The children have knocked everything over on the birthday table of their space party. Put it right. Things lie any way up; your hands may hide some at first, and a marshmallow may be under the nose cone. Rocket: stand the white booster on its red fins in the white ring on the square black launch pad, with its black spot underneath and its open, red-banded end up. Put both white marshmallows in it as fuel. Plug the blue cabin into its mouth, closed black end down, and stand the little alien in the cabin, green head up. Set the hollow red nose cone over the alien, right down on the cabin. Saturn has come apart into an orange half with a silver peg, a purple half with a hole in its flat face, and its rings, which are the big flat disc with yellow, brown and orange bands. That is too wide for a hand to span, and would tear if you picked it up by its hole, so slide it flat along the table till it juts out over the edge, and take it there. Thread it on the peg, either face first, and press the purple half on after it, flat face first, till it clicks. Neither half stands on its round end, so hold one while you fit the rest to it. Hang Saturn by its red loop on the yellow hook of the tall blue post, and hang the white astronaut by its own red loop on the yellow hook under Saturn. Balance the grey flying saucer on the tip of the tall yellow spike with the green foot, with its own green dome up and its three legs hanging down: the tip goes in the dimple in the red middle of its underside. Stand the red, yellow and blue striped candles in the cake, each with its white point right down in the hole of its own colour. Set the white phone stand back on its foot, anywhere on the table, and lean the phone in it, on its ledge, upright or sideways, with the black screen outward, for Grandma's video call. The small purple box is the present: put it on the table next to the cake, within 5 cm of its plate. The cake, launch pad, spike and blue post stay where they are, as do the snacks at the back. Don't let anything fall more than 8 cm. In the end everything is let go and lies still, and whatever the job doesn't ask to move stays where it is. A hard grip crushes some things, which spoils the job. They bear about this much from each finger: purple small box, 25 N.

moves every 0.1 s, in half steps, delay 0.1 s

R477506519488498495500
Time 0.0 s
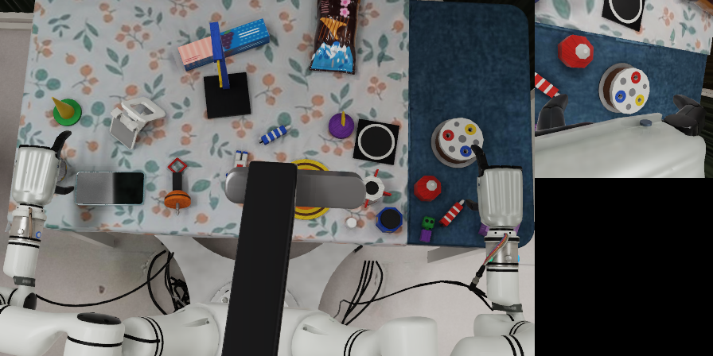C579 R602821313479582553496445583105e616757230 L397829322543580542504453588105e373758244

R454512538475496489500
R424512554467492488500
R417514556461492484500
R408516554461490486500
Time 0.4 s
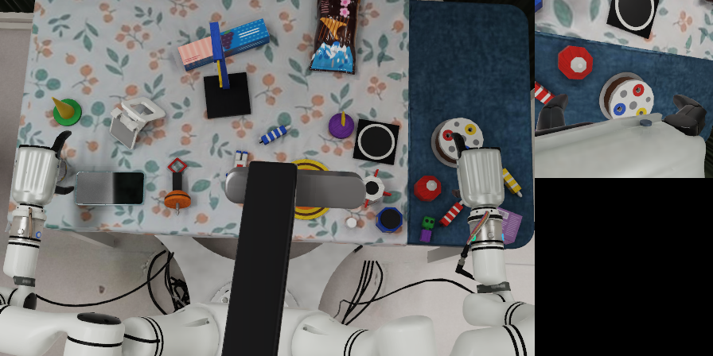C579 R593824321487592537489462592105e615750238 L397829322543580542504453588105e373758244

R410516548463490486500
R408520544465490486460
R404518543465490488460
R400520539467488486460
